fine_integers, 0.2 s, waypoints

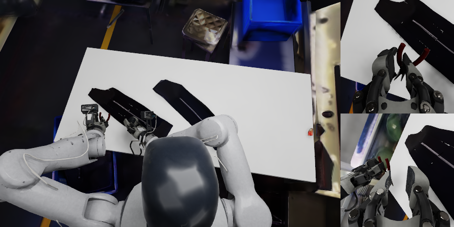R 403 214 141, 71 68 -18, 31 -53 -79, 27. L 418 350 137, 72 14 -68, 11 -99 -9, 9. Camera 74 6 1144, 34 0 -94, -2 -100 -1
40268,21373,14065,-18631,1566,-10276,2675,41774,34999,13745,-27633,-927,-11991,850

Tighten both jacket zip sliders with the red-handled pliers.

40123,23012,13728,-18266,1362,-10332,2774,41928,34665,13888,-27577,27,-12181,0
